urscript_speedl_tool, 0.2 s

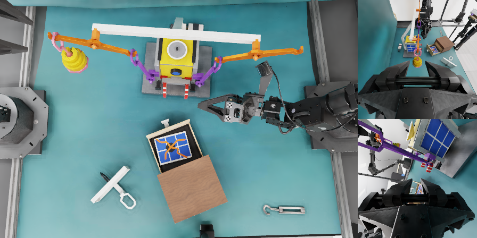R 70 662 171, -95 24 20, 30 89 35, 26. L -295 469 258, 86 51 -4, -4 -2 -100, 49. Camera 778, 0 98 20, 100 0 0

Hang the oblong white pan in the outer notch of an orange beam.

speedl(in_tool([-0.038, -0.026, 0.028, -0.17, -0.10, 0.72]), a=5) # right
rq_move(151) # right
speedl(in_tool([0.000, 0.000, 0.000, 0.00, 0.00, 0.00]), a=5) # left
rq_move(53) # left
